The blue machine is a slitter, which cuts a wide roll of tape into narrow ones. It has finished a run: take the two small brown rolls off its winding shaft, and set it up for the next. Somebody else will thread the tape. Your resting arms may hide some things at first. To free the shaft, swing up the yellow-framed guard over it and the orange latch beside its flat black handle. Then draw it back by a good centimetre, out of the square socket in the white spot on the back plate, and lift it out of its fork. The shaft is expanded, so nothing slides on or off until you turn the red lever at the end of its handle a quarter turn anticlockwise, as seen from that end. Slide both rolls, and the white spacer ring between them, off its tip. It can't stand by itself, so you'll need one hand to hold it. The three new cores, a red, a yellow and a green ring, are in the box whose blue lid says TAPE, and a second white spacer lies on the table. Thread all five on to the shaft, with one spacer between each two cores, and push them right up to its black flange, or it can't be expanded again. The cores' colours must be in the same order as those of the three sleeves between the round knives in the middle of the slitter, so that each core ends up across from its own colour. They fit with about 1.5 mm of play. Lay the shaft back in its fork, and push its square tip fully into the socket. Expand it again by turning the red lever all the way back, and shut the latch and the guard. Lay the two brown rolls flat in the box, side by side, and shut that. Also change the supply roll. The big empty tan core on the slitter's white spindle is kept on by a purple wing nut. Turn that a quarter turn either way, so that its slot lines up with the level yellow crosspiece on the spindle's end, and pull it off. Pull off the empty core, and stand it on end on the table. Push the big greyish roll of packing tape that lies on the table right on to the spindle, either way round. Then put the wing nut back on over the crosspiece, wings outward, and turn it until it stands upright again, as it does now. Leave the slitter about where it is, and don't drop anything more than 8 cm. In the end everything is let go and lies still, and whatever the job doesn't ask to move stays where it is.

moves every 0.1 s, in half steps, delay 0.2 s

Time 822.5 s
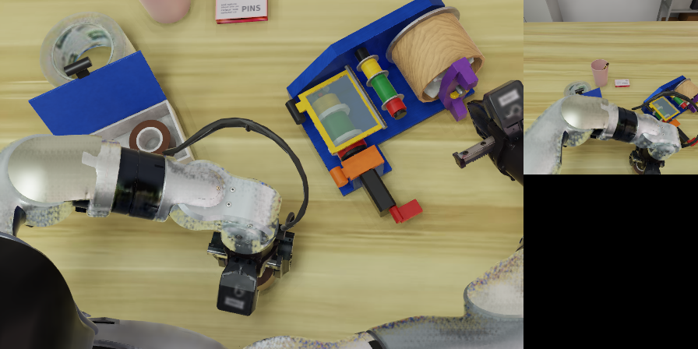C570 R529699335461551576411500455000e526648269 L467715292490599490597508478053e432646300

L498482506
L493486510
L483484519498502500500
L477482523496504500500
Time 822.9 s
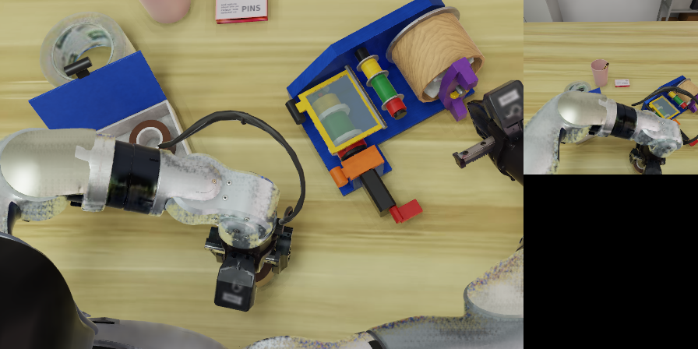C570 R529699335461551576411500455000e526648269 L467712293490599490597508478053e431644301

L462476534496506498500
L452472543496508498500
L462476534496508498500
L463476530496508498500
